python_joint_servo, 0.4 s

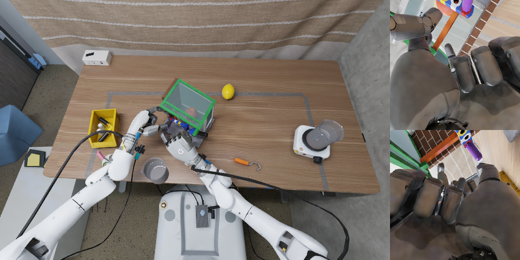R joints -50 -23 -56 -87 -102 -23 -33, 483 130 113, 87 32 -38, -25 -38 -89, 30, tips -55 -142 236, -52 -181 237, -26 -143 137, -5 -145 133, 14 -152 126. L joints 58 57 34 -106 -7 -9 24, 530 130 158, 30 -84 -46, 95 32 4, 29, tips -60 150 217, -60 189 218, -29 154 120, -8 155 117, 11 162 110. Camera 146 2 863, 42 2 -91, 2 -100 -2
right.servo_j([-0.872, -0.402, -0.983, -1.519, -1.778, -0.409, -0.576])
right.gripper.move(0.030)
right.move_thumb(-0.055, -0.142, 0.236)
right.move_index(-0.052, -0.181, 0.237)
right.move_middle(-0.026, -0.143, 0.137)
right.move_ring(-0.005, -0.145, 0.133)
right.move_little(0.014, -0.152, 0.126)
left.servo_j([1.012, 0.986, 0.594, -1.842, -0.118, -0.162, 0.421])
left.gripper.move(0.029)
left.move_thumb(-0.060, 0.150, 0.217)
left.move_index(-0.060, 0.189, 0.218)
left.move_middle(-0.029, 0.154, 0.120)
left.move_ring(-0.008, 0.155, 0.117)
left.move_little(0.011, 0.162, 0.110)

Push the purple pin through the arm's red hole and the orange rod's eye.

right.servo_j([-0.830, -0.377, -0.988, -1.447, -1.786, -0.396, -0.599])
right.gripper.move(0.032)
right.move_thumb(-0.055, -0.143, 0.236)
right.move_index(-0.052, -0.180, 0.237)
right.move_little(0.014, -0.152, 0.125)
left.servo_j([1.012, 0.986, 0.594, -1.841, -0.119, -0.163, 0.420])
left.gripper.move(0.028)
left.move_index(-0.059, 0.189, 0.218)
